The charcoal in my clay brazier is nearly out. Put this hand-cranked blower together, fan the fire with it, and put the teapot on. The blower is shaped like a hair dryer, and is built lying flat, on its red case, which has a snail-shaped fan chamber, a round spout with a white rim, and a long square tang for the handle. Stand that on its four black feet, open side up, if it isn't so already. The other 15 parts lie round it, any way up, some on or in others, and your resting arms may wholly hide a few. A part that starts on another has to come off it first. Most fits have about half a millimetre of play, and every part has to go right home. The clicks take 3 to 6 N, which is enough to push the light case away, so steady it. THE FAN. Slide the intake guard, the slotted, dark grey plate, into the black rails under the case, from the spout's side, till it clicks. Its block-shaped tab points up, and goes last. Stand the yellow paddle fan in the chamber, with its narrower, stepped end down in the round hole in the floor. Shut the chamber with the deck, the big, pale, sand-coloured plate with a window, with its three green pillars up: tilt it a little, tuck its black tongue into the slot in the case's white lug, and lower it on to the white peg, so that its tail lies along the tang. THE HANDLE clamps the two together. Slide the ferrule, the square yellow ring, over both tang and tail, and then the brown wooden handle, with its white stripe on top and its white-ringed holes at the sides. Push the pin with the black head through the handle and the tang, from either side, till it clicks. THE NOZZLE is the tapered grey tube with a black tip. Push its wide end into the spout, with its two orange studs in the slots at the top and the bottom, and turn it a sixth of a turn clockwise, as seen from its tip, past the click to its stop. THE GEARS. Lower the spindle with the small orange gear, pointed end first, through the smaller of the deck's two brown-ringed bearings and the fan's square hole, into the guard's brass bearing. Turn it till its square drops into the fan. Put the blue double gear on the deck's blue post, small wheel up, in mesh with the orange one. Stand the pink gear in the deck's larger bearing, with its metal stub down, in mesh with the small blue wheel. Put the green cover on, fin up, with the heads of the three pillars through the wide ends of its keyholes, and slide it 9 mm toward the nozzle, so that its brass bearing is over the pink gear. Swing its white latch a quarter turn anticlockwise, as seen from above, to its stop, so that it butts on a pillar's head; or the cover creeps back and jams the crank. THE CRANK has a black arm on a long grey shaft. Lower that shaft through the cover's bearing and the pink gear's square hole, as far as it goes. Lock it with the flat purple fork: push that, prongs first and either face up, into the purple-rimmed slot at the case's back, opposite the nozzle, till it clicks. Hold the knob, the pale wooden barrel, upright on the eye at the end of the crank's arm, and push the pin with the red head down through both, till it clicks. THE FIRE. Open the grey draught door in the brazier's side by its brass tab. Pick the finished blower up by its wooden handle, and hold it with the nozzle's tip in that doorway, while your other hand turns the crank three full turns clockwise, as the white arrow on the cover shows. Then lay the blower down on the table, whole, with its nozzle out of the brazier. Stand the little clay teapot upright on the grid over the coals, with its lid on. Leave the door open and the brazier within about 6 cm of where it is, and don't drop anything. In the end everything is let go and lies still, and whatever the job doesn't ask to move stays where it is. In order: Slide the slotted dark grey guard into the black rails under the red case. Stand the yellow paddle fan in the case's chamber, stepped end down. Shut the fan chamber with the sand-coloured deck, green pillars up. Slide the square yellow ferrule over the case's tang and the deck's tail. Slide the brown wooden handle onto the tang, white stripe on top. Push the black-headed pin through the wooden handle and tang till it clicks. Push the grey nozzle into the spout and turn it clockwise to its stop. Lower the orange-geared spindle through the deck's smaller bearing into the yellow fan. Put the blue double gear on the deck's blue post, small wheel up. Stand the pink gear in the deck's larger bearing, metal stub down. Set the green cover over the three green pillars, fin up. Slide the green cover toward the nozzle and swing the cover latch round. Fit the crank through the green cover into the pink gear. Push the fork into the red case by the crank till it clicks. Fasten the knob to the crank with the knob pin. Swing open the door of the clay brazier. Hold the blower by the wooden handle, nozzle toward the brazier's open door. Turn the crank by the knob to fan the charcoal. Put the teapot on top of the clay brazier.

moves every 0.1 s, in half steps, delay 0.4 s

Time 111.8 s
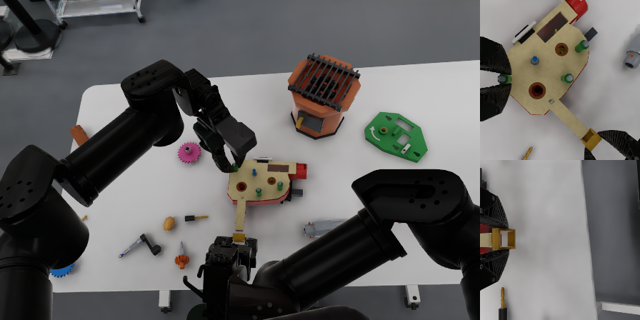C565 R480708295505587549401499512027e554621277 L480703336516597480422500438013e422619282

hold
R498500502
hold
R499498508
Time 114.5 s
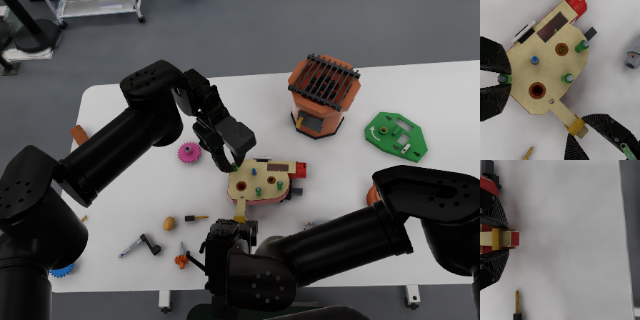C565 R481708306505587549401500510027e559624275 L480703336516597481422501437013e422619282

R502498516
R502498516e507510493
R502498516e507512493
R502500514
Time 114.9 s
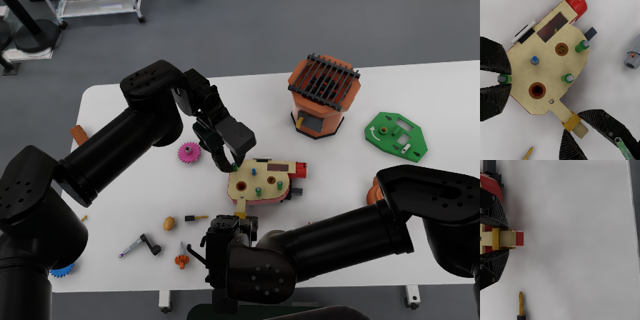C565 R481708308505587548401500511027e559624275 L480703336516597481422501437013e422619282

R502500514
R502500516
R502498516
R502498516
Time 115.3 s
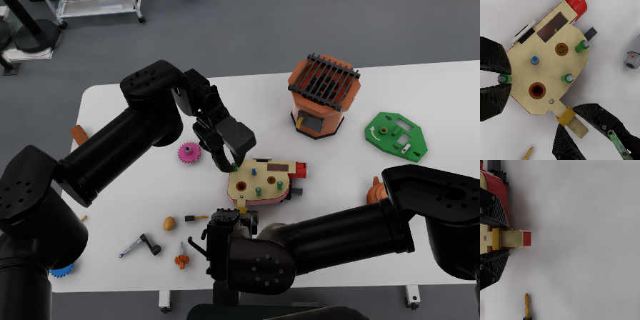C565 R482708311505587549401500510027e560625274 L480703336516597481422501437013e422619282

R502498516e505510495
R502498516e505510495
R502500514
R502498516
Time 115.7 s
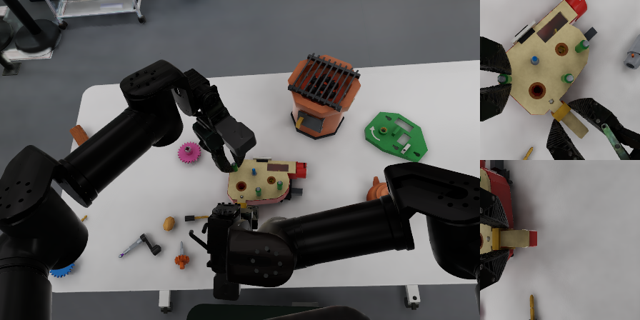C565 R482708314505587548401500511027e560625274 L480703336516597481422501437013e422619282

R502498514
R500500500500500500490
L501502496
L501502496
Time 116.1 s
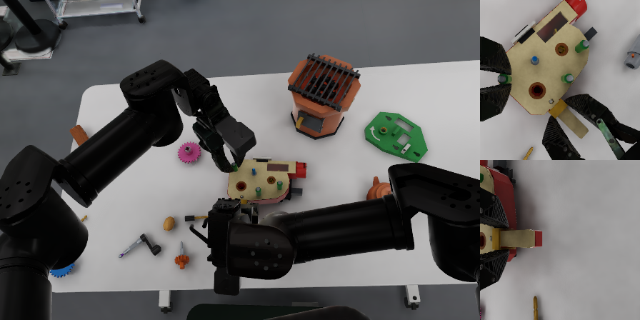C565 R482708315505588548401500510027e561625274 L480703337516597481422501437013e422619282

L503502496
R500500500502502500514 L503502496498502500514
R502500498502502500508 L501502496498502500512
R501488492502502500507 L498488500498500500510
R499478482 L497468508
R497458477 L496444514
R498440475 L495430517
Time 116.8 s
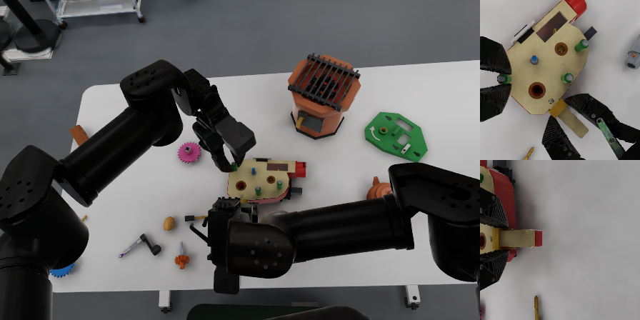C565 R482708316505587548401500511033e561625274 L480704336516597480422500438020e422619282

R496458485 L498450516
R497484495 L500476510
L502492502
L502494502
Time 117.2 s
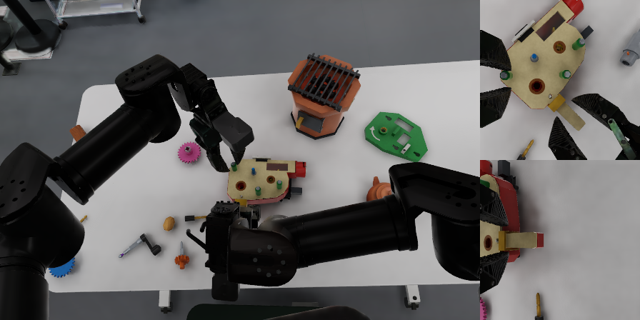C565 R482702312506587548401500511034e562625274 L478698336515597479422499438023e421618282

L502494502
L502494502
L502496502
L502496502
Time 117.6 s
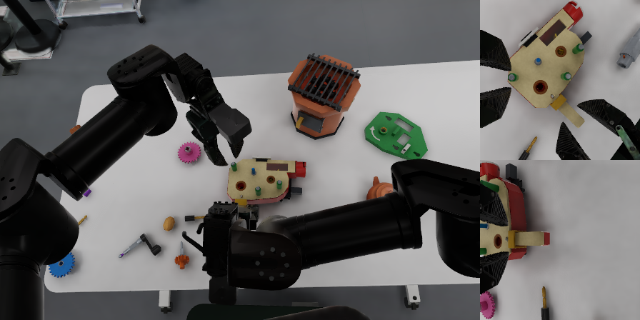C565 R482699311505587549401500511034e562623275 L478694337516597480422500438023e420616282

hold
hold
hold
hold
L485478506504500503500
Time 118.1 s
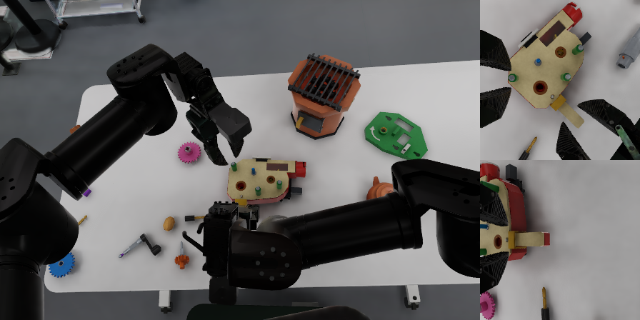C565 R482699311505587549401500511034e562623275 L478693338516597480422500438023e419615282

L468456509
L447464516509502505500
L432488518513502508500
L429502513515502510500
L429508511515502510527
L431510512513502510527e458482485
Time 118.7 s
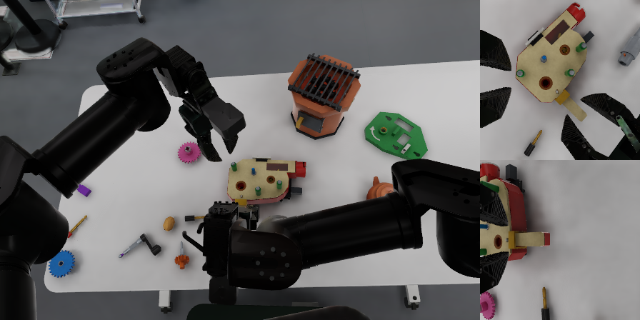C565 R482699311505587549401500511034e562623275 L472687339514597483422500438023e415613281

L429512511513502510521e462482484
L425512513512502512508
L425514511512502512500
L429512511513500510500
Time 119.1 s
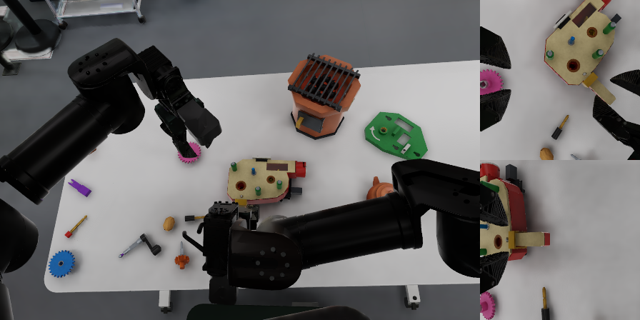C565 R482699311505587549401500511034e562623275 L458688342507599492421501438042e406611278

L429512511513500510500
L427512511513502510500
L430514509513502510500
L428514509513502510500
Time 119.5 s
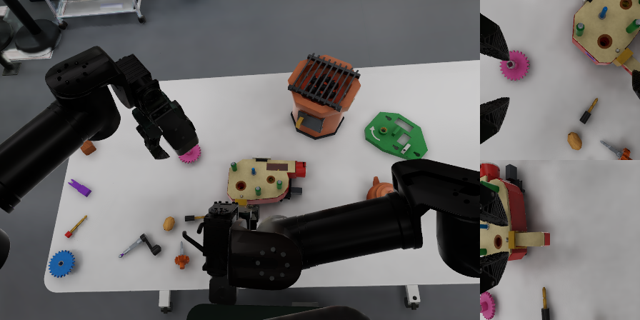C565 R482699311505587549401500511034e562623275 L445690345500600500421501439050e399609275

L430514507513502510500
L428514507511502510500
L430516507511502510500
L428516509512502512500
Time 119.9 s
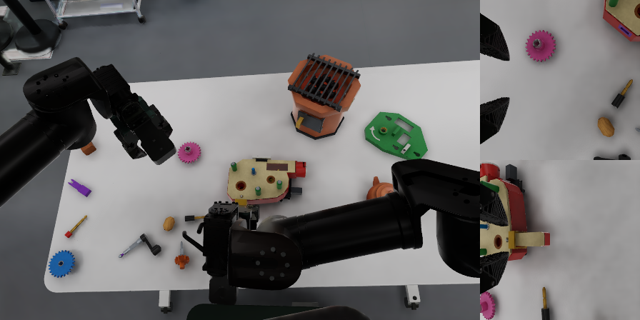C565 R482699311505587549401500511034e562623275 L429692349493599512421501439050e392608270

L428516507512500512500
L430516507511500510500
L428516507511502510500
L426516507511502510500
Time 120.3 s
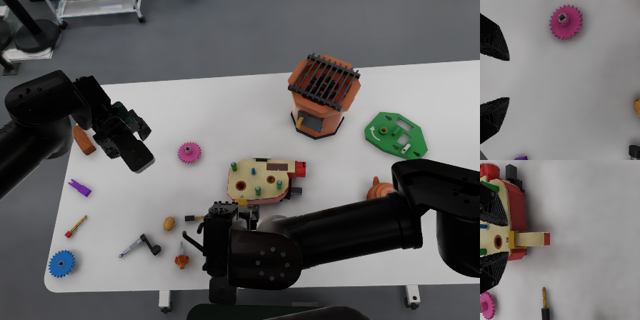C565 R482699311505587549401500511034e562623275 L414693352486597521420501440050e387607265

L424518507511500510500
L428518507511500510500
L434518506511500510500
L453514503507500507500
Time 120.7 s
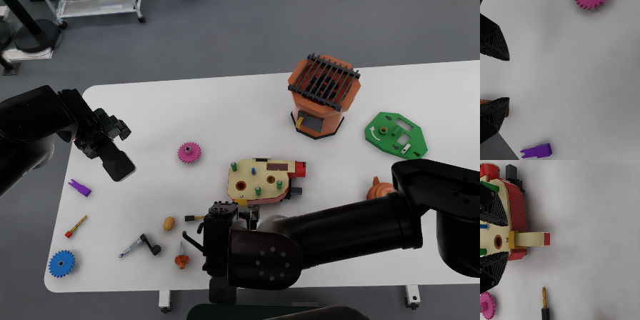C565 R482699311505587549401500511034e562623275 L400695354479593530419501441050e383607261

L467520503503500505500
L472522508503500505500
L475524506
L481522503502500502500
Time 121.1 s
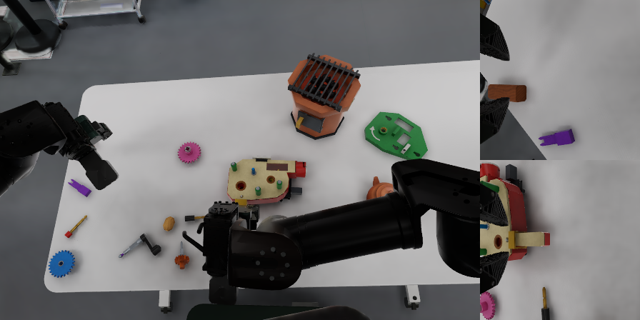C565 R482699311505587549401500511034e562623275 L389697356474589537419501441050e381607258

L483518503
L486516502502500502500
L488514502
L488516500500502502500
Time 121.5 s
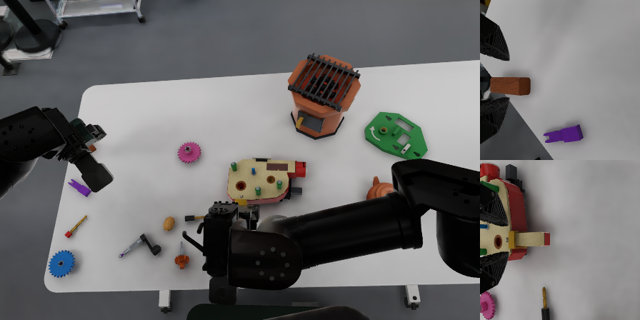C565 R482699311505587549401500511034e562623275 L384700358473588539419501441050e381608258

L486514502499502504500
L490512500
L498510498
L498506498
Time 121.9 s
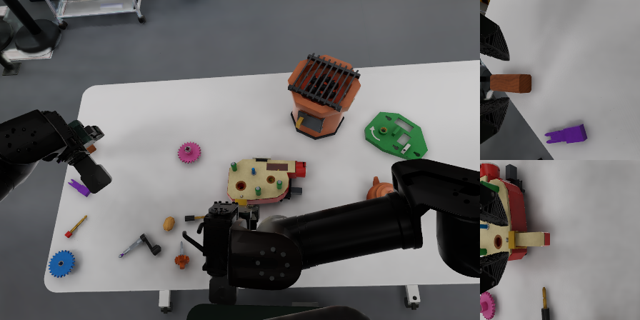C565 R482699311505587549401500511034e562623275 L382702359472587540419501441050e381609258

L498506498
L498504498
L500504498
L500504498
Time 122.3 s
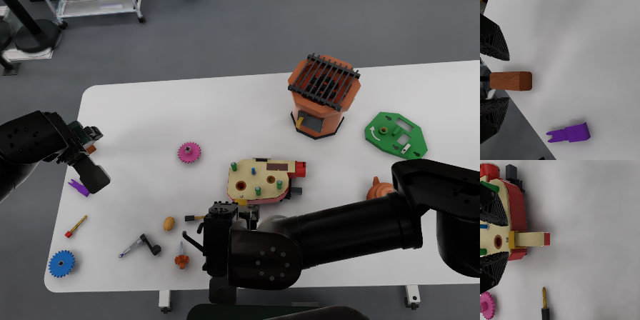C565 R482699311505587549401500511034e562623275 L381703360471587540419500441050e382609259

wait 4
L493520507
L488536514
L484538510
L485530508
L489524508
L491520509
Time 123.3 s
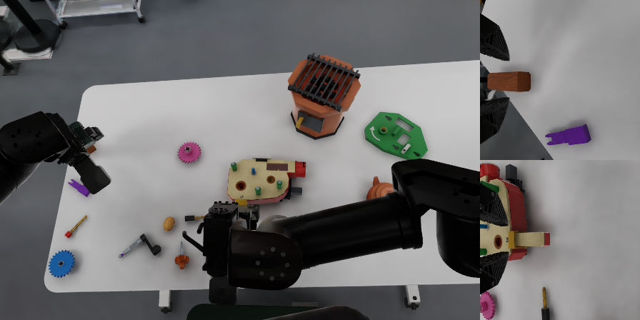C565 R482699311505587549401500511034e562623275 L380706361471587541419501442050e383610260

L493516507
L493514505
L495510503
L495508503
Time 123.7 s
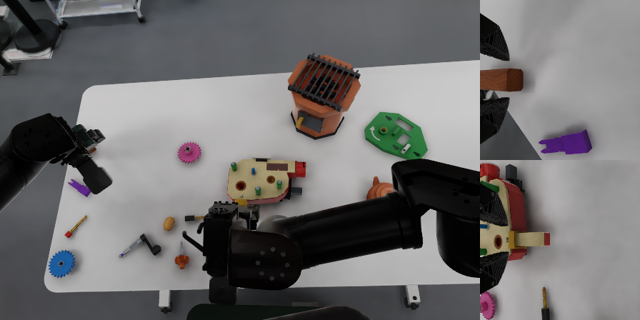C565 R482699311505587549401500511034e562623275 L378712363471587540419500442050e387613263

L495510505
L495512505
L496508501
L496502499
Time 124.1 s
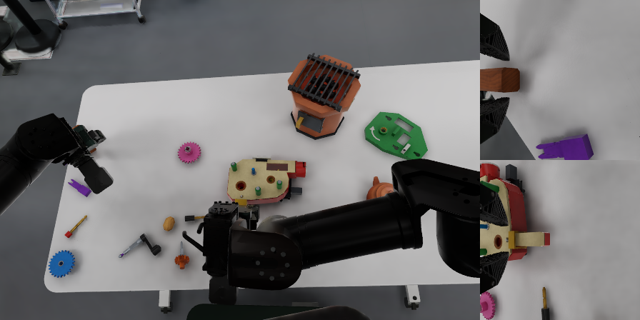C565 R482699311505587549401500511034e562623275 L377714364471587540419500441050e389614265

L500500500502498500460
L500500500502498500460
L500500498500500500460
L498500500500500500469
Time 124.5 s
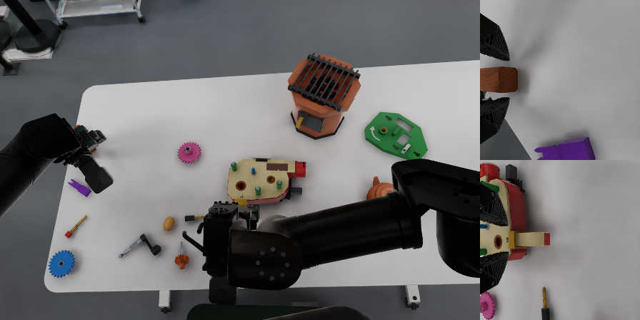C565 R482699311505587549401500511034e562623275 L376716365471587540419500441050e390615266

L500498500500500500469
L500498502500500500469
hold
hold
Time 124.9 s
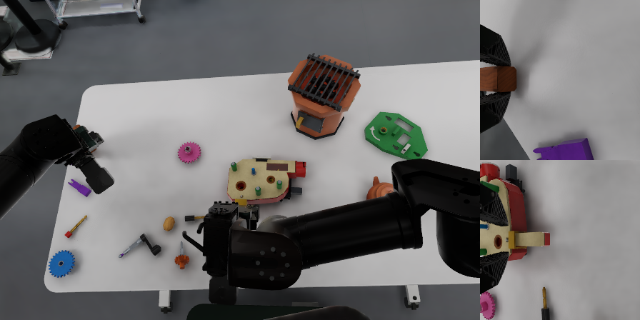C565 R482699311505587549401500511034e562623275 L377716364471587540419500441031e390615266

hold
hold
R503470494 L515474496501500494490
R504440488 L528448492500500488490
R518428501 L544444491499500478490
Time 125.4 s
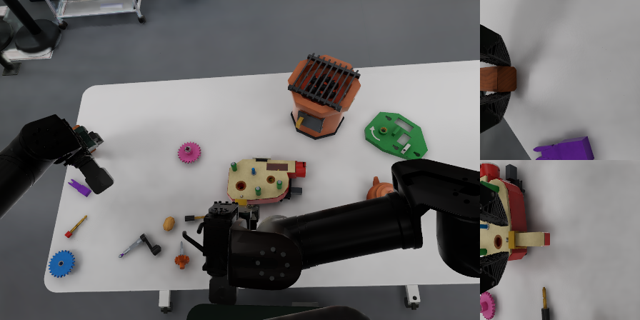C565 R482699311505587549401500511034e563622275 L376716364471587540419500441031e389614265

R535436509 L556456488500502474490
R546446515e545448509 L553466486498502473490
R552464516e550448504 L553470484498502473490
R563480522 L555468486500502474490
R574492519 L557472485498502473490
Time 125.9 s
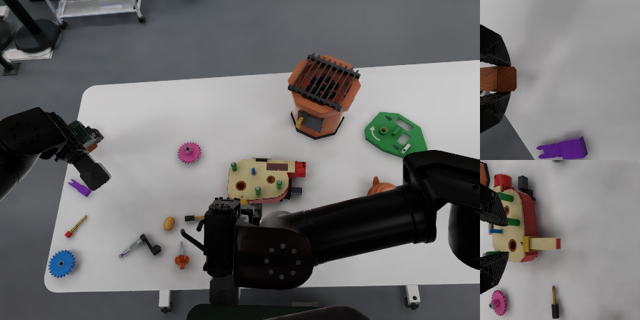C565 R487687310505588548401500512034e568617276 L384708362482590539420510441031e385611262

R570496519 L557472485498502473490
R570500519 L557470485500502474490
R572504519e558470477 L555472484500502476490
R570516517e552474476 L557474483498502475490
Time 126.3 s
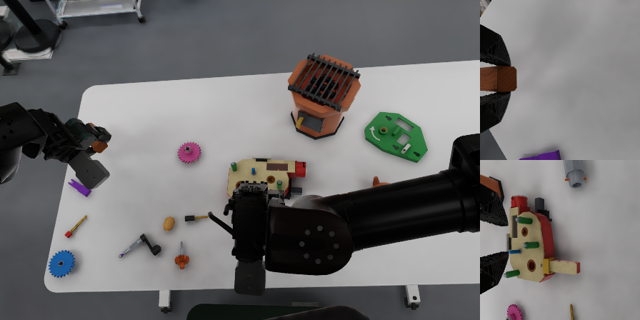C565 R498682314505587548401499511034e579610275 L395702358500593537422524441031e381608258

R570524519 L560474481498502473490
R569530515 L556474480498502473490
R553546512 L554476480498502473490
R539562510 L556476480498502473490
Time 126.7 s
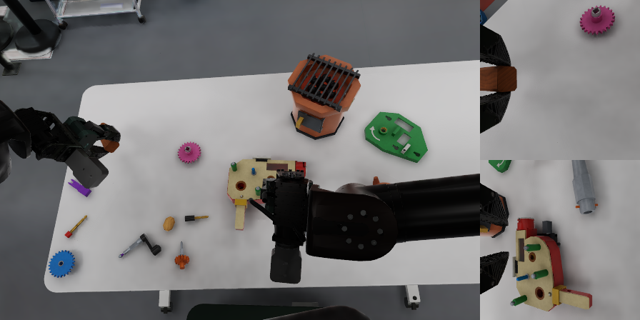C565 R512683318505587549401499511034e591606270 L406697355517592536427537442031e378607255

R530574503 L556476480498502473490
R522548499 L560474479496502471490
R509520495 L564472478496502471490
R500504498 L551478482498500475490
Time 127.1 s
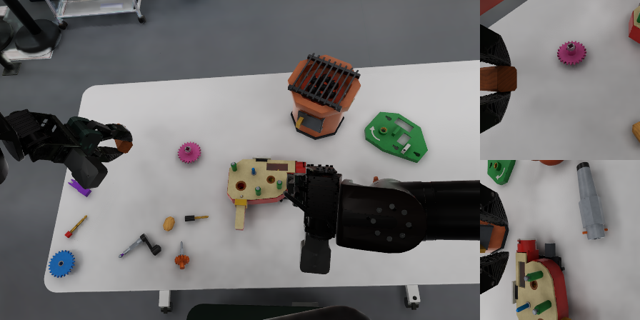C565 R522691322504587549401499511034e597605266 L417692351535587535435549442031e377607253

L554476480498502475490
L560474477498502471490
L554476480498502475490
L552478478496502475490
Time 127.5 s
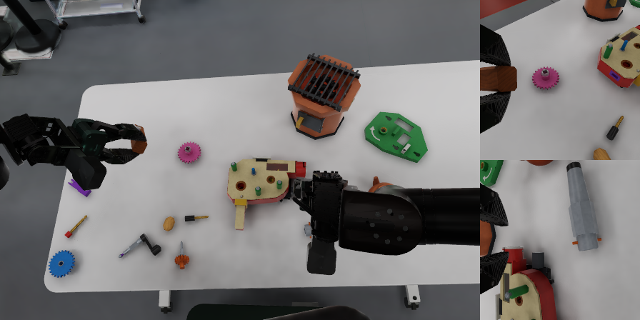C565 R525696322505587549401500511034e598607265 L429686347551579533445560441031e376607252

L560472477496502471490
L554478478498502475490
L554478478498502475490
L562470477498502471490
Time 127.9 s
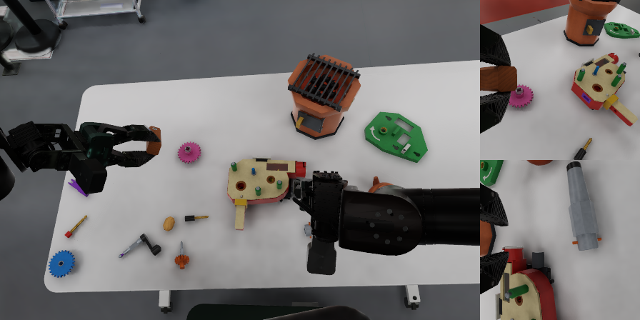C565 R525696322505587549401499511034e598607265 L440681344565569531457568441031e376608250

L554476480498502475490
L556478478496502475490
L562472477497502469490
L558476477498502473490
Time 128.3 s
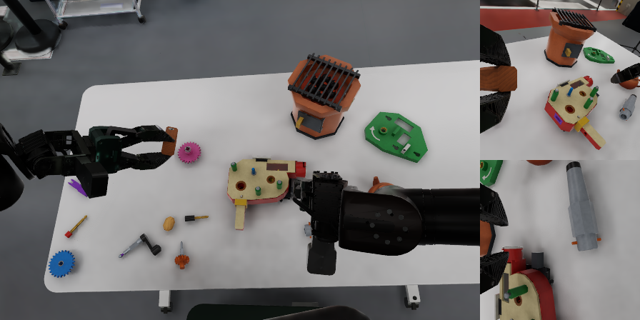C565 R525697322505587549401499511034e598608265 L451675340577556530470574440031e376610250

L556478478498502475490
L562470477496502471490
L556476478496502475490
L556478478496502475490
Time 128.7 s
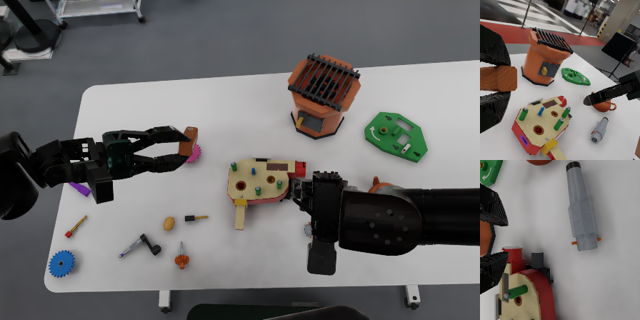C565 R525697322505587549401500511034e598608265 L461671336586543528482577439031e377612250

L562470477497502469490
L556474476498502473490
L554476478498502475490
L554474480498502473490
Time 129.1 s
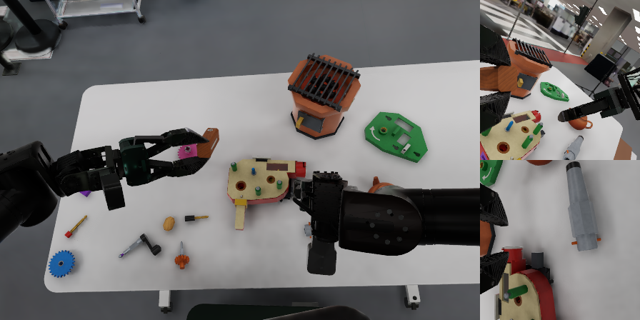C565 R525697322505587549401500511034e598608265 L473665333593525527497578437031e379616251

L554476478496502475490
L528490488498500486490
L524488491498500488490
L526486492498502488490
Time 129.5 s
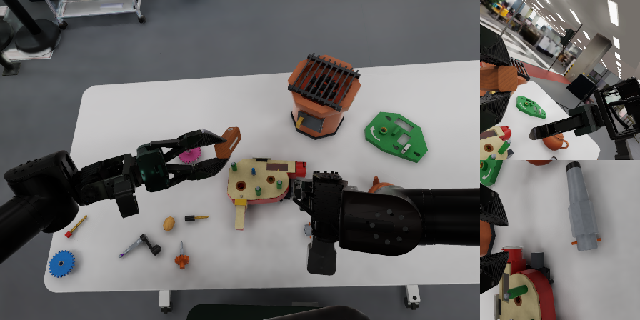C565 R525697322505587549401500511034e598608265 L485659328596507526511577437031e381621252

L526486490498502488490
L519488495500500490490
L515492494499500492490
L515494494499500492490
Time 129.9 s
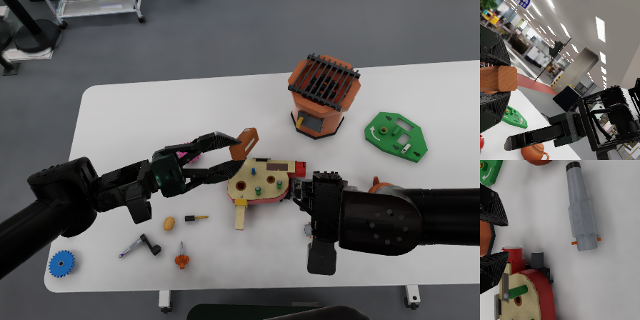C565 R525697321505587549401500511034e598608265 L490657326597499525517574435031e384624253

L513494494499500492490
L513494494499500494490
L513494496499500494490
L510494498
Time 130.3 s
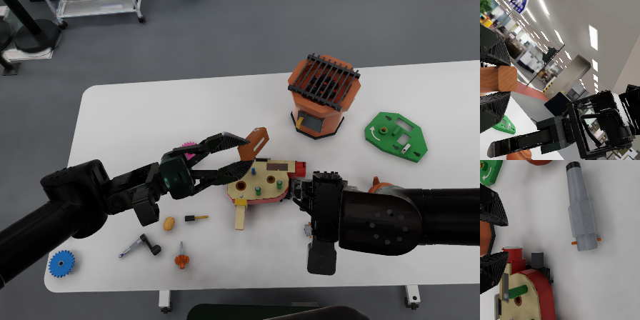C565 R525697321505587549401500511034e598608265 L494655325597492525523572435031e386627254

L505498497
hold
hold
hold
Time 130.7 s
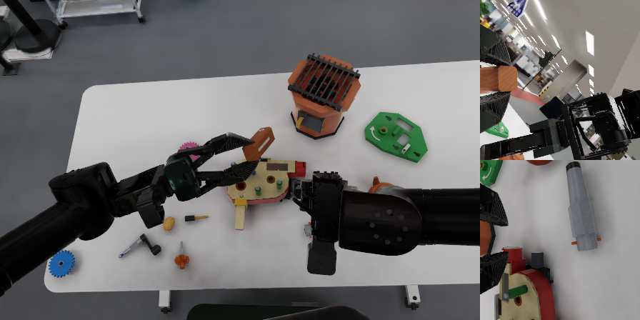C565 R525697321505587549401500511034e598608265 L497654324596489525525571434031e387628255

R494480501496506514518
R488462502489512529518
R486444510491514535514
R488440514491514535506
R486442510491516535500
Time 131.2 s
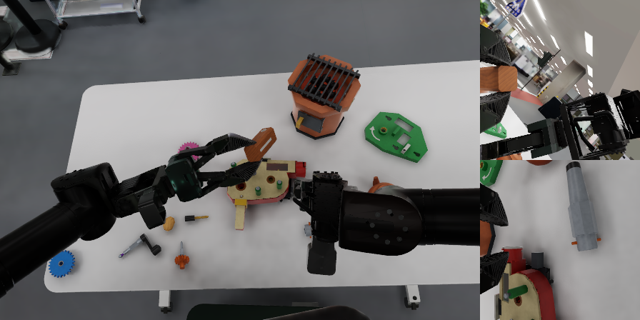C565 R524696321503588547401497512037e599607263 L497654324596488525526571434031e388628255

R488442512491516535500
R486444510491514535500
R488444510491514535500
R488446510491516535500
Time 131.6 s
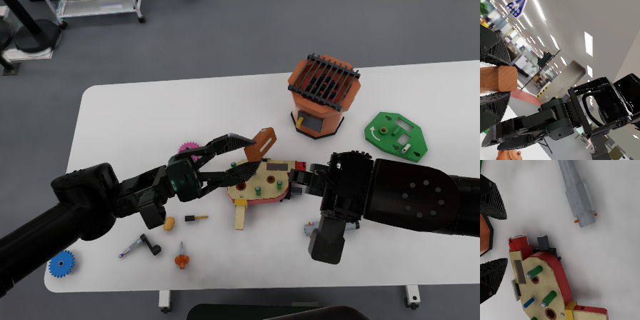C565 R522687321485591539407474524051e606604258 L497654324596488525526571434031e388628255

R490446511489516535500
R489448508489516535500
R490446511491516533500
R491448509489514533500
